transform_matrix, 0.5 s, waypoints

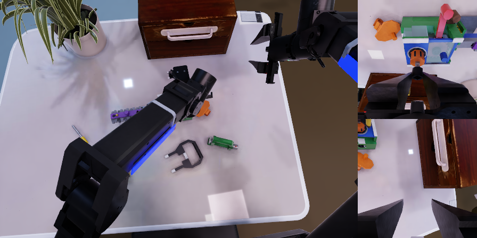R 526 -300 273, 53 28 -80, 85 -19 50, 46. L 473 -81 151, 53 2 -85, -1 100 2, 20. Camera 206 -40 759, 30 -3 -95, -16 -99 -2
right matrix: 0.012 0.846 0.532 0.526 0.940 -0.191 0.283 -0.300 0.341 0.497 -0.798 0.273; gripper: 0.046
left matrix: -0.851 -0.005 0.526 0.473 0.004 1.000 0.016 -0.081 -0.526 0.016 -0.851 0.151; gripper: 0.020

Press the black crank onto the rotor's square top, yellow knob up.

right matrix: 0.012 0.845 0.534 0.526 0.940 -0.192 0.283 -0.300 0.342 0.499 -0.797 0.274
left matrix: -0.862 0.009 0.506 0.472 0.011 1.000 0.001 -0.077 -0.506 0.007 -0.862 0.145; gripper: 0.008
